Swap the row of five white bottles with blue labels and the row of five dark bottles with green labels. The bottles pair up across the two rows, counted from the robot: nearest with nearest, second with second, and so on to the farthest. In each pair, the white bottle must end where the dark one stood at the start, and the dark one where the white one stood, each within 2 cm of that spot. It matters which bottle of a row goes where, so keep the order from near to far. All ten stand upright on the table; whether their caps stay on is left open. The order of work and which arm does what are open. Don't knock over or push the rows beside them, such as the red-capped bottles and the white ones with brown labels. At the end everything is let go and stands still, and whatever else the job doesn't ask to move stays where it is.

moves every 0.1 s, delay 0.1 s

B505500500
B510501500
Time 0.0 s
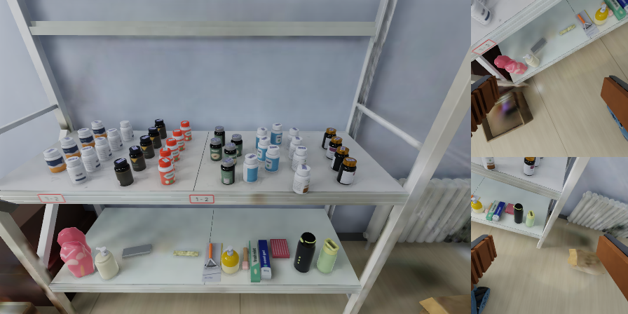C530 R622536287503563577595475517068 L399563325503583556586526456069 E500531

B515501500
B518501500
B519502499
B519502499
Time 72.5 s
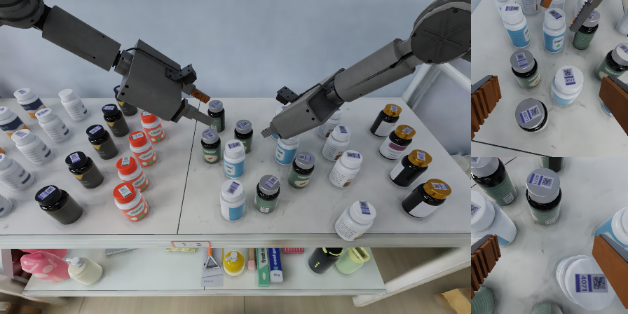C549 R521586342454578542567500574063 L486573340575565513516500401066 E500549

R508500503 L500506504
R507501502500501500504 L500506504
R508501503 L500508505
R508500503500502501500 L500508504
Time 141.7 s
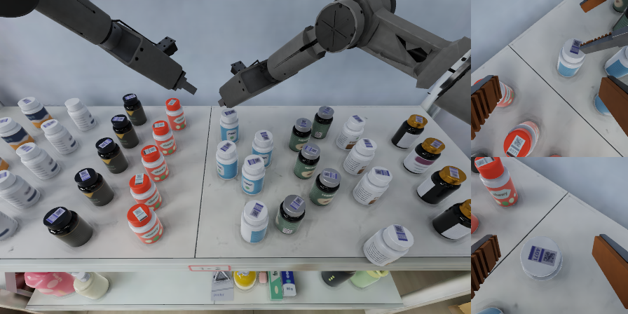C549 R497575366455571554577500564063 L471561358546576546570500429066 E500549

R536472502
R536472502
R535472501
R535472501
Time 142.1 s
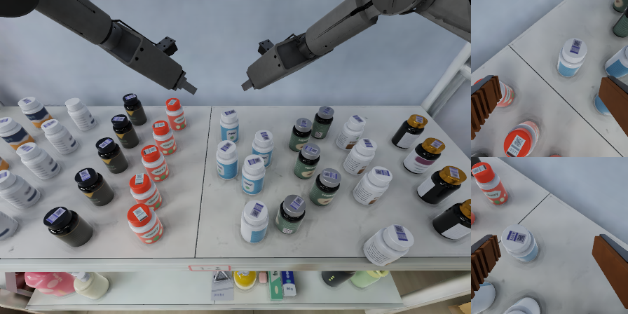C549 R511563366455571554577500564063 L471561358546576546570500429066 E500549

R535472501501501500505
R535472501501501500505
R531475501
R527479501
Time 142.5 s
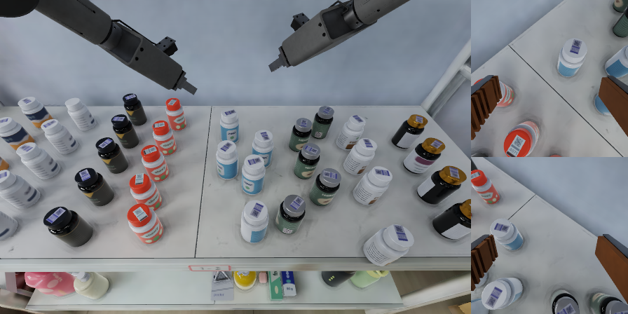C549 R525552366455571555577499564067 L471561358546576546570500429066 E500549

R515489501
R505496501
hold
hold
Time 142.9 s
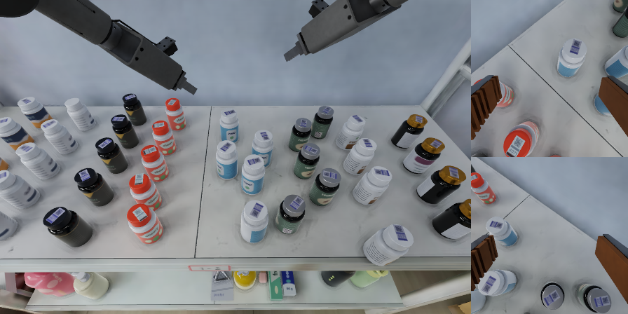C549 R531548367455570555577499563067 L471561358546576546570500429066 E500549

hold
hold
hold
hold
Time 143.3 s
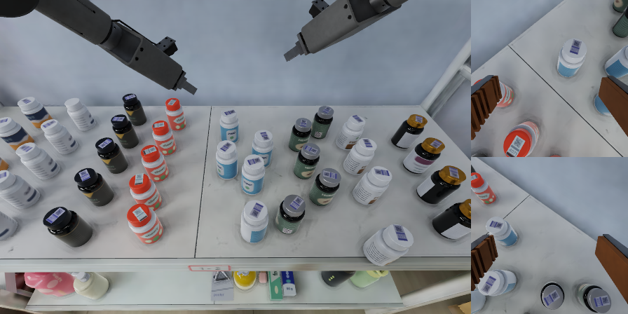C549 R531548367455570555577499563067 L471561358546576546570500429066 E500549

hold
hold
hold
hold
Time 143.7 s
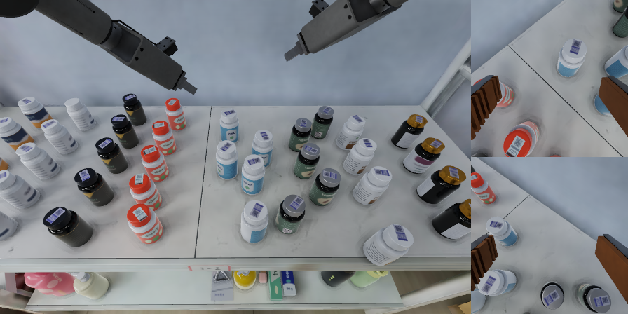C549 R531548367455570555577499563067 L471561358546576546570500429066 E500549

hold
hold
hold
hold
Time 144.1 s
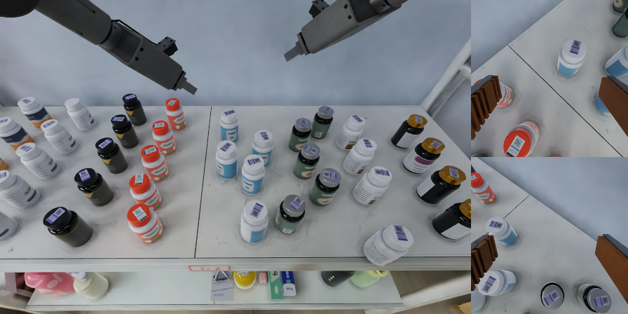C549 R531548367455570555577499563067 L471561358546576546570500429066 E500549

done
